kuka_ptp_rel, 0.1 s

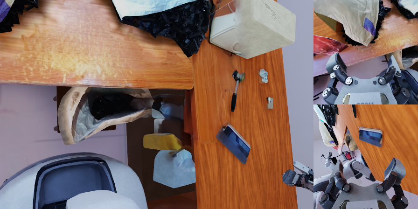R joints -20 31 -17 -68 59 -32 76, 127 -624 458, 51 48 -71, -47 -54 -70, 124. L joints 100 -72 -109 -117 57 -23 -63, 452 342 495, 77 -22 -60, -28 -96 0, 126. Camera 308 202 1003, 9 -48 -87, -5 -87 48

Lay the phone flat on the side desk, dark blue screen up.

END
